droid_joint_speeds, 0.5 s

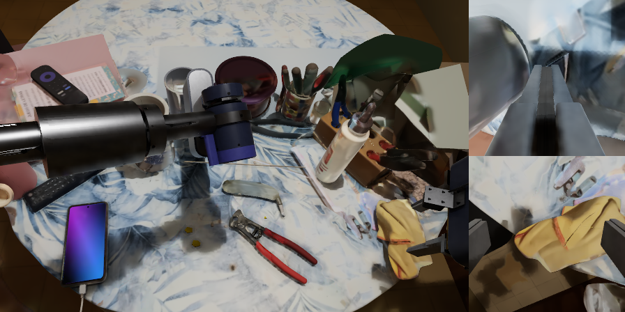R joints 114 -99 -85 -110 -3 128 -51, 351 -201 150, 7 12 -99, 89 -45 0, 72. L joints 31 82 -3 -57 -33 72 4, 658 166 26, 48 17 -86, -86 -9 -50, 0. Camera 212 146 618, 51 -11 -85, -8 -99 8

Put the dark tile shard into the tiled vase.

[0.00, 0.00, 0.00, 0.00, 0.00, 0.00, 0.00, 0.21, 0.01, 0.00, 0.01, 0.02, 0.00, -0.03, 0.00, 1.00]
